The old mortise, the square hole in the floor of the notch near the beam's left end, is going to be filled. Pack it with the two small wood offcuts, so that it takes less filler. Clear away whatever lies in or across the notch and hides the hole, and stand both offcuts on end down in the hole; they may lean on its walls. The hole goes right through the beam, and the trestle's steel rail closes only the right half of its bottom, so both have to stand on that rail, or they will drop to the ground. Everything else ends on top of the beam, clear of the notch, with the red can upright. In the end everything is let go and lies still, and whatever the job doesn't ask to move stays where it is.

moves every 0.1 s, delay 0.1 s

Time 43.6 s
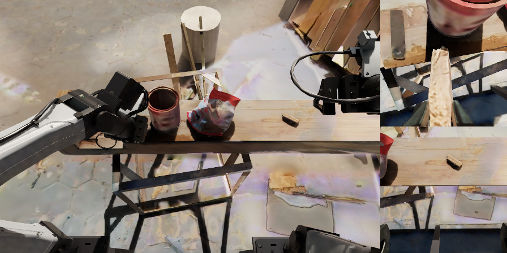C561 R583599312500588548600497505098 L463642323514594532598491483020

L455505496480495506490
L457506499481496505490
L459507501481497505490
L463510504481498504490
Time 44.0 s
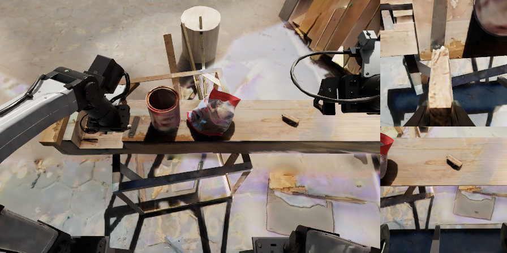C561 R583599312500588548600497505098 L449644329505598518600496494020

L466512506481499503490
L469514508482500502490
L472515509483501501490
L476517510483502500490
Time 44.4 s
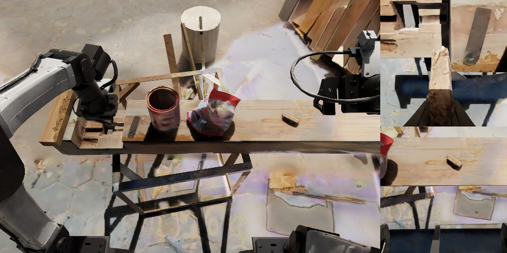C561 R583599312500588548600497505098 L437649338500600504600500500020

L479518512484502499490
L480519512484502498490
L481518512484502498490
L488510501487502498490
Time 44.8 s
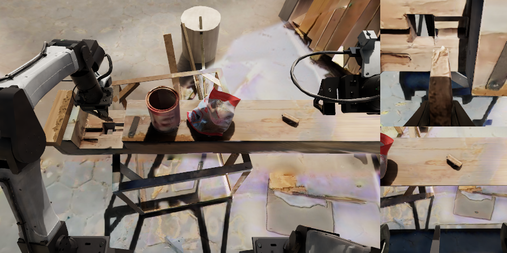C561 R583599312500588548600497505098 L430656349499600494600501501020

L490509498487502498490
L492507494487502498490
L491508500488502498490
L492508493488501498490
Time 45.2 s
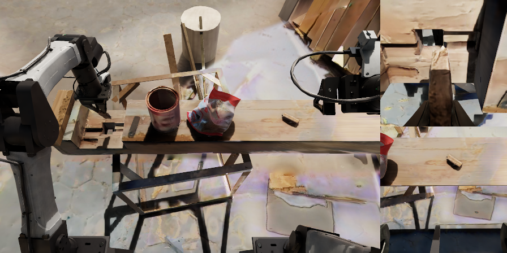C561 R583599312500588548600497505098 L426661356499599488600501500020

L494508487488501498490
L498506485490501498490
L499506487491501498490
L499507488492501498490
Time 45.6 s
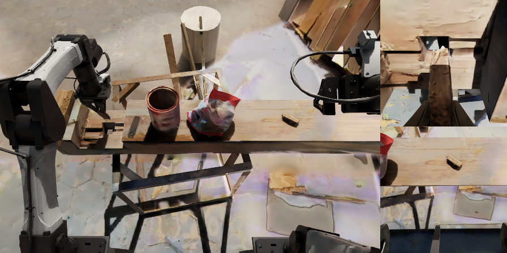C561 R583599312500588548600497505098 L424665358500599484600501500020

L499507489492501498490
L498506489493501498490
L498505490493500498490
L498505489493500498490
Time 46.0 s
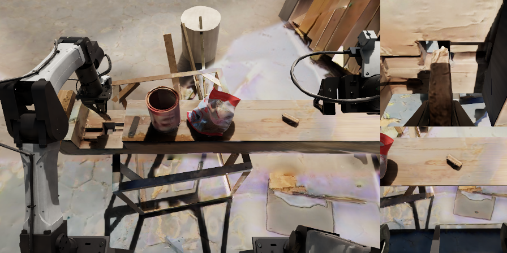C561 R583599312500588548600497505098 L424668359500598482600500499020

L499503489493500498490
L500501487493500498490
L500498486494500498490
L501497486494500498490
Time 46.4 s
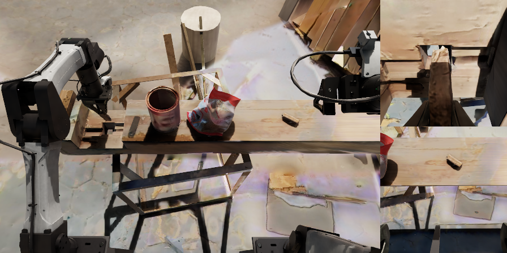C561 R583599312500588548600497505098 L423670360500598481600500500020

L500497485494500498490
L500497485494500498490
L500497486494500498490
L501497489496500499490
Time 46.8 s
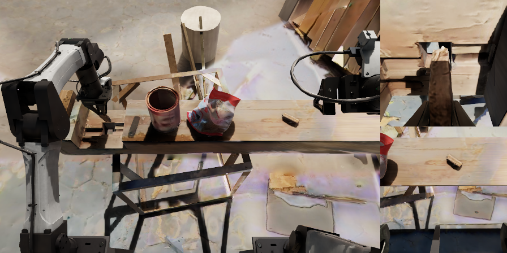C561 R583599312500588548600497505098 L423670358500598479600500500020

L501497493
L501497497
L501495500
L501495502
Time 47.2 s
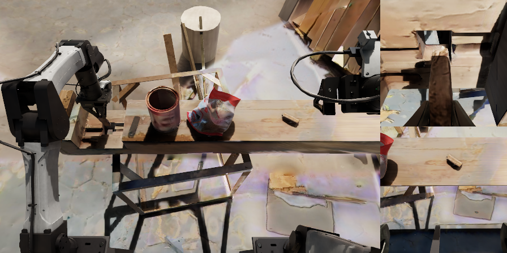C561 R583599312500588548600497505098 L423670356501597475600499500020

L501495503
L501495503
L501496503
L501496503
L500496502
L500497502
L500498502
hold
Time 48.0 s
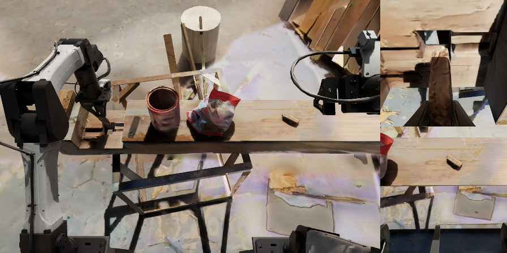C561 R583599312500588548600497505098 L423669356501597476600499500020

L500502501
L500502501
L500502501
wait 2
L500509501
L499517501
L499524501
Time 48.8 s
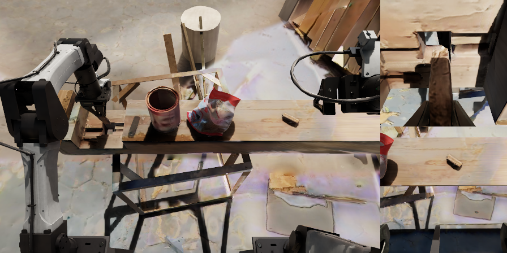C561 R583599312500588548600497505098 L423669356501597477600499500020

L500528500
L500529501
L500533500
L501536498
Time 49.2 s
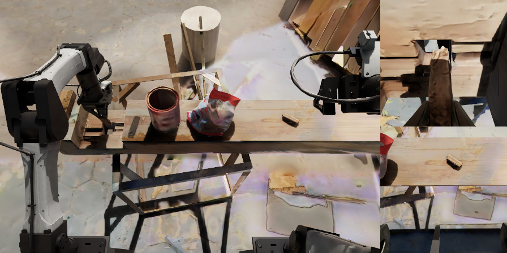C561 R583599312500588548600497505098 L423673357501598479600499500020

L501539496
L502540494497499500490
L503538493497499500490
L503533493
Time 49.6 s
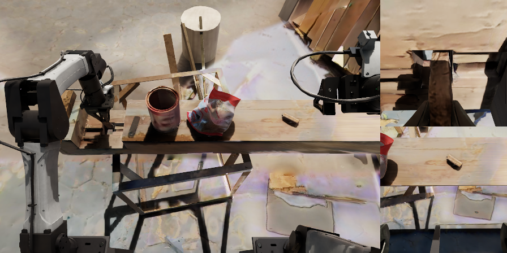C561 R583599312500588548600497505098 L423679357501598479600499500020

L504529493497499500490
L505526491496499500490
L505525489495499500490
L505525487494500500490
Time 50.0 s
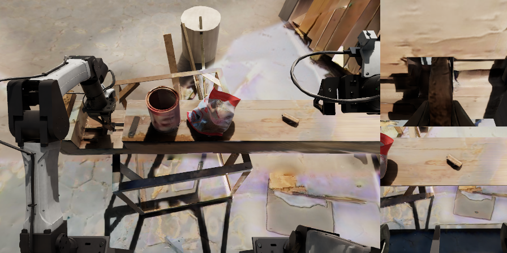C561 R583599312500588548600497505098 L423683356501598480600499500020

L505524486494500500490
L504523487494499500490
L503521488494499500490
L503519491495499500490
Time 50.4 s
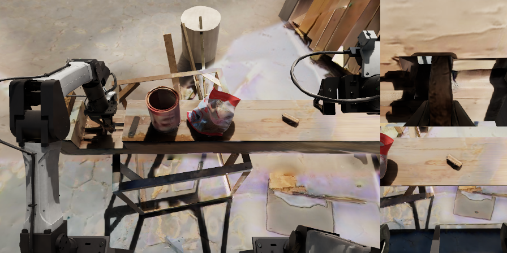C561 R583599312500588548600497505098 L424685355501598479600499499020

L503518491495499500490
L503519491495499500490
L503518491495499500490
L502516491496499500490
L502509494
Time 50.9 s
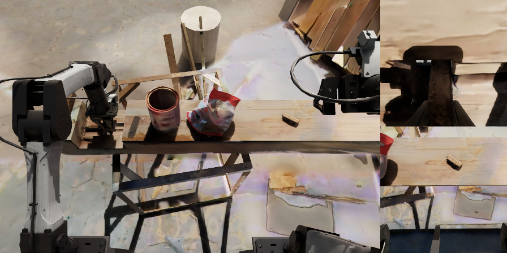C561 R583599312500588548600497505098 L424688353501597476600499500020

L502503498
L502500501
L502499501
L502499501
L502499501
L502499501
L502499501
L502499501
L502499501
L502499501
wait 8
R501508505499507503460 L501500501500500499526
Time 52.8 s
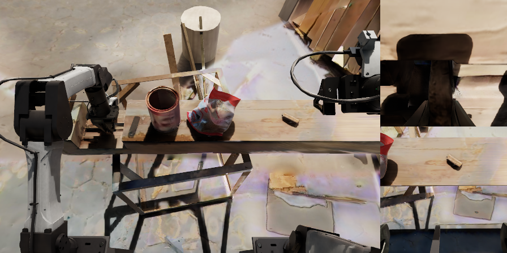C561 R583599312500588548600497505098 L424690352501597474600500501021

R503516510497515505460 L501500501500500499526
R505523514496522507464 L501499501500500500521
R506526518496525508484 L493499499
R507526519497527508492 L490485500
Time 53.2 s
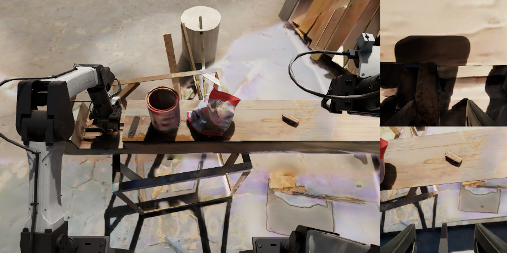C561 R583604314501590544600502492048 L427690353503597475600497500044

R507524519497528508500 L491471501
R507524519497528508500 L492458500505500502500
R507524519497528508500 L492448498510500502500
R507526518497529508500 L492447495517500502500
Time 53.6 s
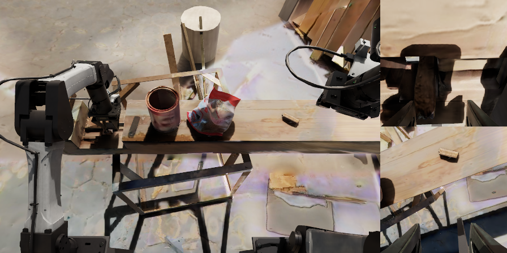C561 R584611319504592539594509468044 L427686352503597476600497500044

R506525518497529508500 L492451501524500502500
R506526517497529508500 L491460504527501502500
R506526517497528508500 L492467509529501502500
R506527517496528508500 L492470511530501502500
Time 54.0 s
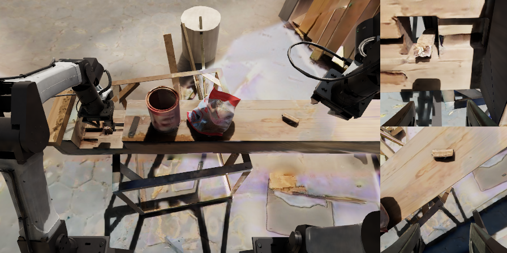C561 R585619324506594533581515443044 L427672347504600493600496499044

R506527517496528508500 L492468513531501503500
R507527516496528507500 L492473516524500503500
R507525516496529507500 L492480519517500503500
R507525515496529507500 L492488519511500503500
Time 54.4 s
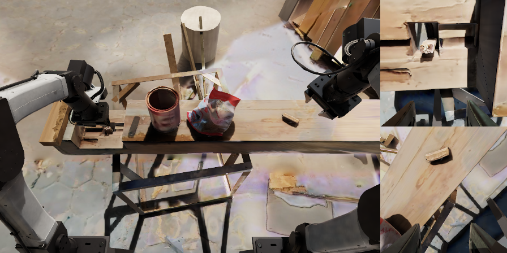C561 R586627329505596527563518424044 L426665345505599514600495498044

R508525516496529507500 L492494511507500504500
R508523517496529507500 L492495507505500504500
R507521518497528508500 L491495505504500504500
R507521518497528508500 L493495504503500503500
